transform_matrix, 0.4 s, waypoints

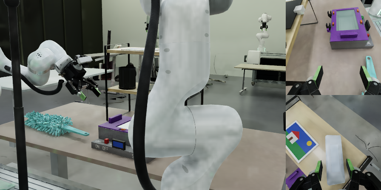R 654 -113 423, 39 41 -83, 73 -68 0, 62. L 415 179 148, -5 -78 -62, -100 7 0, 86. Camera -639 -652 458, 85 47 -22, 49 -87 0
right matrix: 0.565 0.729 0.386 0.654 0.605 -0.684 0.407 -0.113 0.561 0.003 -0.828 0.423; gripper: 0.062
left matrix: -0.037 -0.998 -0.054 0.415 -0.617 0.065 -0.784 0.179 0.786 0.004 -0.618 0.148; gripper: 0.086

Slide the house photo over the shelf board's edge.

right matrix: 0.394 0.747 0.535 0.606 0.732 -0.607 0.309 -0.095 0.556 0.269 -0.786 0.437
left matrix: -0.037 -0.998 -0.054 0.415 -0.615 0.065 -0.786 0.179 0.788 0.005 -0.616 0.148
